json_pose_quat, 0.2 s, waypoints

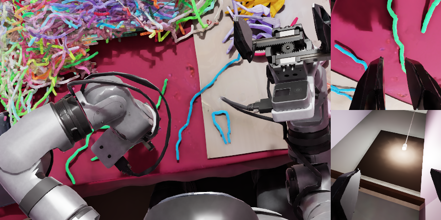R 276 -92 395, 34 27 90, -3 -95 30, 78. L 201 115 57, 2 2 -100, 81 58 3, 23. Camera 130 -20 940, 11 11 -99, -10 -99 -12
{"right": {"position": [0.276, -0.092, 0.395], "rotation": [0.042, 0.171, 0.147, 0.973], "gripper": 0.078}, "left": {"position": [0.201, 0.115, 0.057], "rotation": [0.003, 0.457, 0.889, 0.012], "gripper": 0.023}}

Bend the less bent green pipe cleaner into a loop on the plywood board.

{"right": {"rotation": [0.035, 0.174, 0.149, 0.973], "gripper": 0.080}, "left": {"position": [0.188, 0.137, 0.033], "rotation": [-0.025, 0.416, 0.909, 0.007], "gripper": 0.024}}
